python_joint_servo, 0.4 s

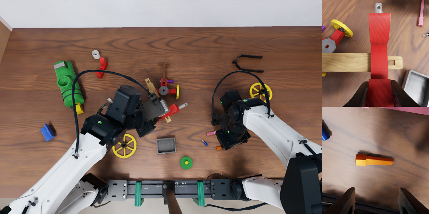R joints 11 88 45 -64 1 -11, 163 -226 61, -26 -6 -96, 36 -93 -4, 39. L joints -28 70 45 -29 22 26, 243 44 172, 31 -59 -75, -89 -45 -1, 20. Camera 56 27 794, 34 0 -94, 0 -100 0
right.servo_j([0.186, 1.528, 0.791, -1.110, 0.011, -0.197])
right.gripper.move(0.039)
left.servo_j([-0.483, 1.216, 0.791, -0.503, 0.391, 0.460])
left.gripper.move(0.020)

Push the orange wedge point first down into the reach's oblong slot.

right.servo_j([0.171, 1.540, 0.821, -1.125, -0.026, -0.152])
right.gripper.move(0.040)
left.gripper.move(0.005)
